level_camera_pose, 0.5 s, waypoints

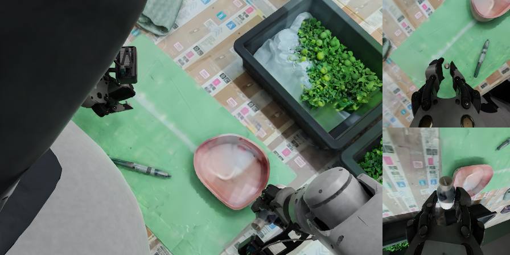R 148 858 154, -27 95 15, -66 -30 69, 41. L -137 867 381, 62 78 4, 7 -1 -100, 13. Camera 941, 0 94 35, 100 0 0
R537715288473595515434470569041 L466717345562578504507499400013

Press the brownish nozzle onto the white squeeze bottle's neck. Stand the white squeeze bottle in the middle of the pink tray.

R532711298440577520479460589000 L482706335564577505508500400000
